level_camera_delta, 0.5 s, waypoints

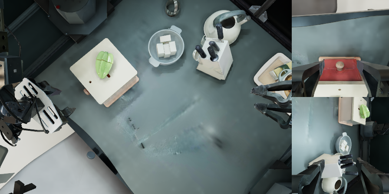R 249 459 54, -65 65 38, -46 -75 48, 55. L -240 598 63, 16 98 14, -66 0 75, 62. Camera 713, 0 99 13, 100 0 0

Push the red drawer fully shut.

done
